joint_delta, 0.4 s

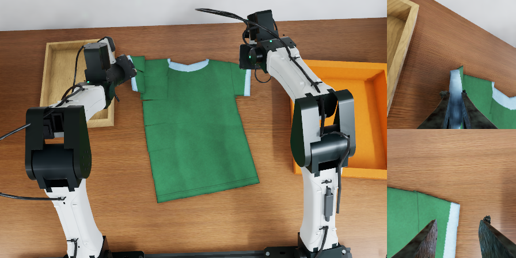R joints 10 133 105 -32 6 11, 561 -168 81, 52 -2 -86, -4 -100 -1, 34. L joints -1 126 78 8 14 -28, 566 208 65, 74 -23 -63, 15 -86 49, 11. Camera 15 10 903, 37 1 -93, -3 -100 -2

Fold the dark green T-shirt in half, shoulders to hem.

R513512442561537559501 L500500500500500500489
